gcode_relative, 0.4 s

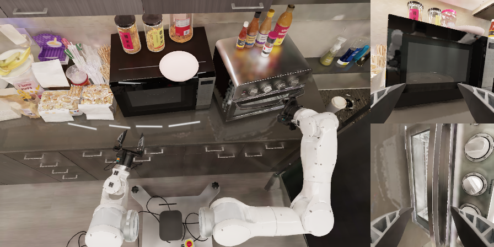R 465 -512 278, 70 8 -71, 69 14 71, 53. L 427 177 145, 95 -27 14, -28 -96 8, 78. Camera -48 -46 1143, 46 -3 -89, -4 -100 1

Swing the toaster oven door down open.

T1 G91 G1 X25.4 Y6.6 Z-27.6 A-0.1 B0.2 C0.1 S52.3
